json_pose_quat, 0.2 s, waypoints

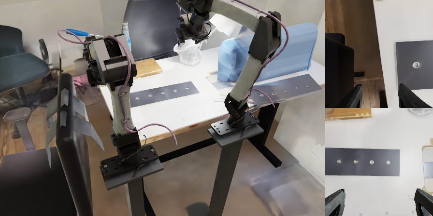R 293 -150 279, 47 -3 -88, -7 -100 0, 72. L 364 221 125, 43 -8 -90, -15 -99 2, 37. Camera -612 381 802, 69 -32 -65, -41 -91 0
{"right": {"position": [0.293, -0.150, 0.279], "rotation": [0.008, 0.969, -0.035, 0.243], "gripper": 0.072}, "left": {"position": [0.364, 0.221, 0.125], "rotation": [0.026, 0.972, -0.071, 0.224], "gripper": 0.037}}

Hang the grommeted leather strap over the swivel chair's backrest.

{"right": {"position": [0.275, -0.175, 0.297], "rotation": [0.000, 0.975, -0.006, 0.221]}, "left": {"position": [0.369, 0.206, 0.106], "rotation": [0.021, 0.973, -0.069, 0.218], "gripper": 0.038}}
